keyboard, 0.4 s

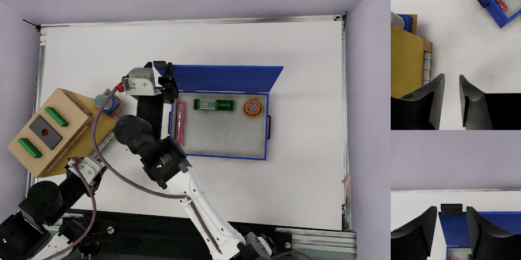R -166 577 183, 6 9 99, 100 -1 -5, 43. L -355 673 -57, 38 66 64, 78 14 -61, 21. Camera 896, -13 99 5, 99 13 0

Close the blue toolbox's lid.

R> a1 f2 s24 k1 x28 L> x1
